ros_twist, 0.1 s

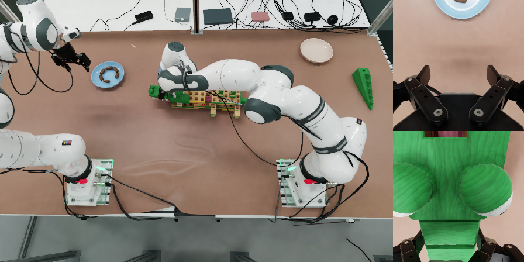R 433 193 76, 0 32 -95, -100 7 2, 78. L 431 553 266, 0 1 -100, -2 -100 -1, 88. Camera -268 -27 1087, 42 2 -91, 0 -100 -2

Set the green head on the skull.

right_twist: {linear: {x: -0.002, y: -0.037, z: 0.003}, angular: {x: 0.00, y: 0.00, z: 0.00}}
right_gripper: {position: 0.038}
left_twist: {linear: {x: 0.000, y: 0.000, z: 0.000}, angular: {x: 0.00, y: 0.00, z: 0.00}}
left_gripper: {position: 0.089}
